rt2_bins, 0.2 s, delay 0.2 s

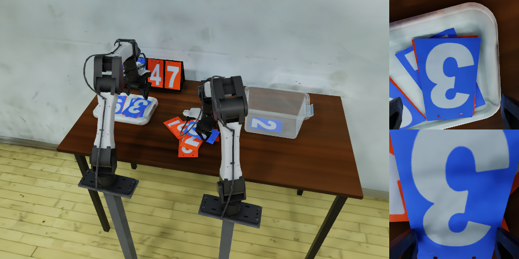R 330 -70 32, 9 6 -99, 98 -17 7, 74. L 446 292 83, 0 -8 -100, -19 -98 8, 96. Camera -619 -273 943, 71 19 -68, 26 -97 0

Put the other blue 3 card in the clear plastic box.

0 128 128 126 128 129 128 71 128 128 128 128 128 128 4
